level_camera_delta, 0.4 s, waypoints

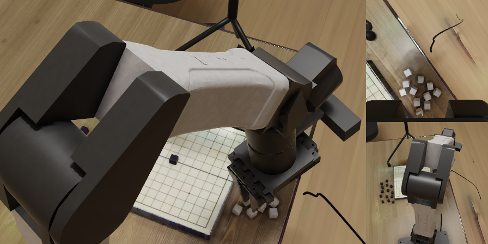R 93 655 361, 19 97 13, 56 0 -83, 16. Camera 697, 0 80 60, 100 0 0

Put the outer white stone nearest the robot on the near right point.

R502502500500500499501
